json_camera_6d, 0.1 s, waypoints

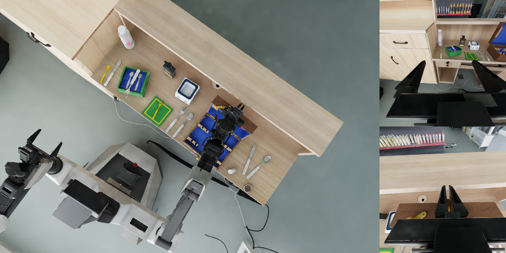R 225 -88 1227, 61 -70 37, 77 63 -7, 7. L -608 49 1215, 51 -84 19, 86 51 -5, 105. Camera 1499, 0 -12 -99
{"right": {"position": [0.225, -0.088, 1.227], "rotation": [0.183, -0.332, -0.925, 0.773, 0.630, -0.073], "gripper": 0.007}, "left": {"position": [-0.608, 0.049, 1.215], "rotation": [0.056, -0.193, -0.980, 0.856, 0.514, -0.052], "gripper": 0.105}}

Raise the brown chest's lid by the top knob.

{"right": {"position": [0.226, -0.085, 1.244], "rotation": [0.205, -0.358, -0.911, 0.769, 0.635, -0.076], "gripper": 0.024}, "left": {"position": [-0.608, 0.049, 1.215], "rotation": [0.056, -0.193, -0.980, 0.856, 0.514, -0.052], "gripper": 0.105}}
